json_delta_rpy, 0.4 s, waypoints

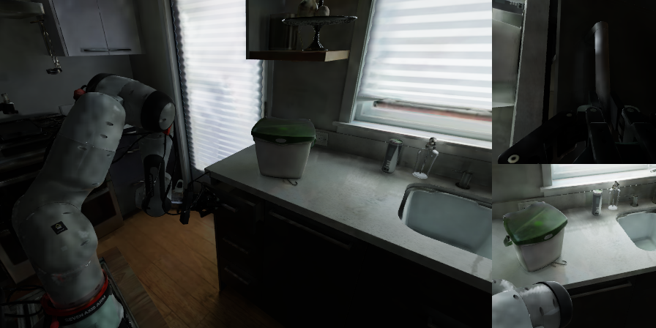R 545 148 -76, 86 -44 -26, -32 -6 -94, 15. Camera 27 -575 548, 61 66 -44, 73 -68 -1

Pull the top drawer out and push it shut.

{"arm": {"position": {"x": -161.8, "y": -25.1, "z": 2.0}, "rotation": {"roll": 0.2, "pitch": 0.9, "yaw": -0.3}, "grip": 0.00}}
